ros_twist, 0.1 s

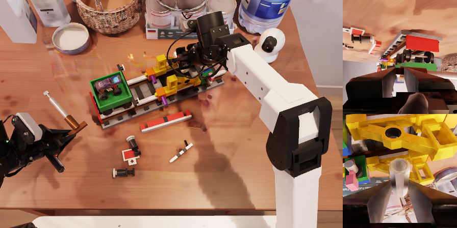R 516 -43 115, 43 46 -78, -43 86 26, 23. L 269 243 109, 60 -61 -52, 71 71 -1, 13. Camera 3 -4 784, 45 -2 -90, 2 -100 3

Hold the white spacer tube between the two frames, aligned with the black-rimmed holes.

right_twist: {linear: {x: -0.004, y: 0.002, z: -0.004}, angular: {x: 0.00, y: 0.00, z: 0.00}}
right_gripper: {position: 0.009}
left_twist: {linear: {x: 0.000, y: 0.000, z: 0.000}, angular: {x: 0.00, y: 0.00, z: 0.00}}
left_gripper: {position: 0.000}
